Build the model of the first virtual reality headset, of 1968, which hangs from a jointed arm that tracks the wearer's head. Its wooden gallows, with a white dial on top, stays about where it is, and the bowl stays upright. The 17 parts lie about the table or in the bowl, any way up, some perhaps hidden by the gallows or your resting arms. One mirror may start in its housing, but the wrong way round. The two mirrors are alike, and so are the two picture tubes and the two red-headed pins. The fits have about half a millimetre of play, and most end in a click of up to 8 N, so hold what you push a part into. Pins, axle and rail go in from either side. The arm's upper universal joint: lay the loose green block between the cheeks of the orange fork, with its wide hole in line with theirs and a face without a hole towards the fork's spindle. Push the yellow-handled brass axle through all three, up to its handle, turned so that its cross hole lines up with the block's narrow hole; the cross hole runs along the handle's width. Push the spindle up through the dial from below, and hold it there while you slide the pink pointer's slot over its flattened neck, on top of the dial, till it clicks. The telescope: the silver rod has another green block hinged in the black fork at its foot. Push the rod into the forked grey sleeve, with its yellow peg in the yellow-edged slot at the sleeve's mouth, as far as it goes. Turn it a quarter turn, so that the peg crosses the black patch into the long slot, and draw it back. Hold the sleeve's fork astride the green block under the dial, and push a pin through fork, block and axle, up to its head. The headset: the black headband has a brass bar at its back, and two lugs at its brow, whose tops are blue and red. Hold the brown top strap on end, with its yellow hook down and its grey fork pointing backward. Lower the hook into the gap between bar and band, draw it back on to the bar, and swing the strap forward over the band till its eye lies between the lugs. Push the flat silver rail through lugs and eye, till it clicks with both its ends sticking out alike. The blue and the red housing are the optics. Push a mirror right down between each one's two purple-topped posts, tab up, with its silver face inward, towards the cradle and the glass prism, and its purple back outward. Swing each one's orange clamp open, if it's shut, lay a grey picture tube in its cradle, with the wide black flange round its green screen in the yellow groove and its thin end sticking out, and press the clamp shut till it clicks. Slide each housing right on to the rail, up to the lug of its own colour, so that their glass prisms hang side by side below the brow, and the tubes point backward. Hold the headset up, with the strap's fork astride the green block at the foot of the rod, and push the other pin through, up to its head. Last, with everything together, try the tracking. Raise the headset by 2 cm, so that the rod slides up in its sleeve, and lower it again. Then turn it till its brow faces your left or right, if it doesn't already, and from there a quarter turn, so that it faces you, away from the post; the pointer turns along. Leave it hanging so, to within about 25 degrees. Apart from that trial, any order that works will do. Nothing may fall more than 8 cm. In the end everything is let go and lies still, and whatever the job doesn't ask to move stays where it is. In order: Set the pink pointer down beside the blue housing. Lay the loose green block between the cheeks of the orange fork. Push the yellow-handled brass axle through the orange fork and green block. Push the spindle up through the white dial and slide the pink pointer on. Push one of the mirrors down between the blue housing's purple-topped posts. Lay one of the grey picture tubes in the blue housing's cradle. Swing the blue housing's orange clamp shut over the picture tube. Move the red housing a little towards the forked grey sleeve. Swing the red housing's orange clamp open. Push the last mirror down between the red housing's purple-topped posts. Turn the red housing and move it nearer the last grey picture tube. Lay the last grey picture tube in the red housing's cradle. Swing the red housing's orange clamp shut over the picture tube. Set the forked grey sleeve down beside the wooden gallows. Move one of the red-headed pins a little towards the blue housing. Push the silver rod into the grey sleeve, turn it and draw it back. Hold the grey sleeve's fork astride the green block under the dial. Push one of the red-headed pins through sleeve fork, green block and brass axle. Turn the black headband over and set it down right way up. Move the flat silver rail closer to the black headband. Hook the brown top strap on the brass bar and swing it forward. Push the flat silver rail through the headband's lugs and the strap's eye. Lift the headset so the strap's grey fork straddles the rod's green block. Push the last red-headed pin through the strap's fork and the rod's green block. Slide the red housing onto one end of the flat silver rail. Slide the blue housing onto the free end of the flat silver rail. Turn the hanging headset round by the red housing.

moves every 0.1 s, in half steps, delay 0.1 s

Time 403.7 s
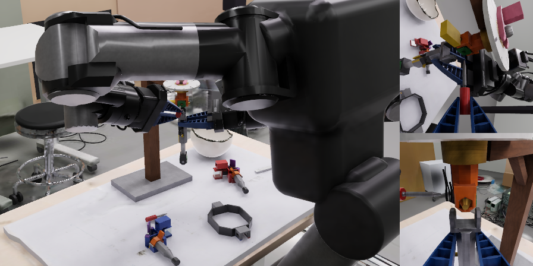C523 R486634573401515502502499600022e622614574 L488621555565536567549413499011e451559455

R500490502
R500494502
R500494502
R500492502
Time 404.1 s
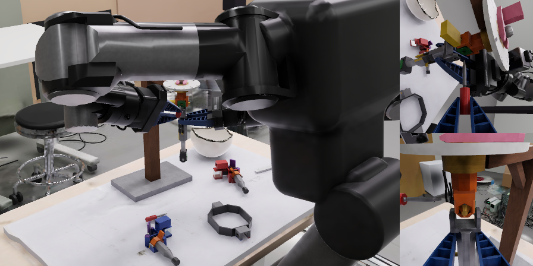C523 R486633574401515502502499600022e622613575 L488621555564536567549413499011e451559455

R500490500
R500490500
R498490500
R498490500
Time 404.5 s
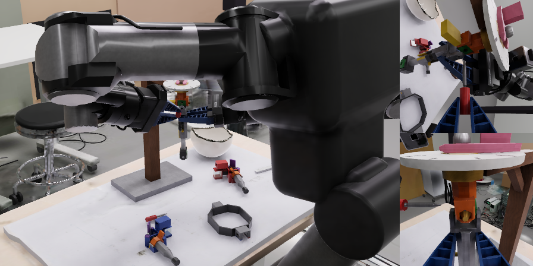C523 R486631574401515503502499600022e622613576 L488621555564536567549413499012e451559455

R500490500
R500490498
R500490498
R500494498
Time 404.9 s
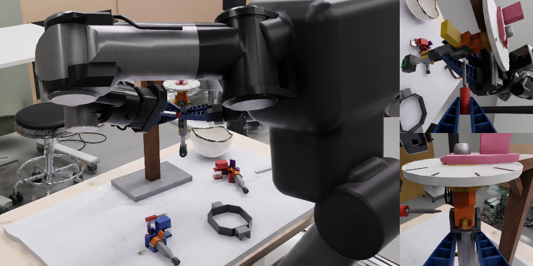C523 R486629574401515503502499600022e622612577 L488621555564536567549413499011e451559455

hold
hold
hold
L503502504502500500490
L505502507504500501490
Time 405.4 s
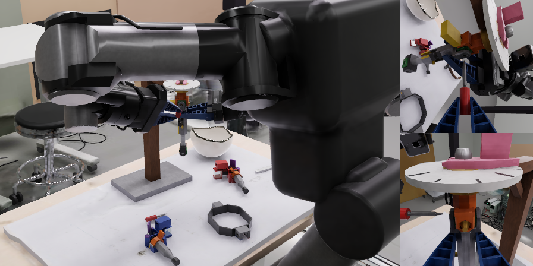C523 R486628574401515502502499600022e622612578 L488621555564536567550413499012e451559455

L505504507504500499490
L501502504
hold
hold
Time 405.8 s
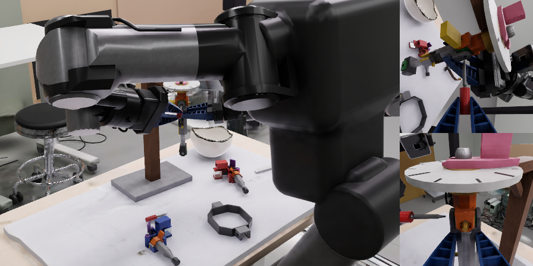C523 R486628574401515502502499600022e622612578 L489622555565535568550413497012e451561455

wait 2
L502498500
L504500501
L504500502
L501500504
L501498508
L501498510
